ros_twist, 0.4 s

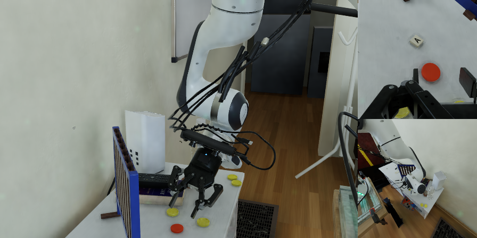R 426 -192 45, 22 73 -65, 97 -9 22, 58. Camera 164 537 524, 33 -89 -30, -94 -35 0

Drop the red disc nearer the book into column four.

twist: {linear: {x: -0.002, y: 0.003, z: -0.025}, angular: {x: 0.20, y: 0.28, z: -0.37}}
gripper: {position: 0.058}
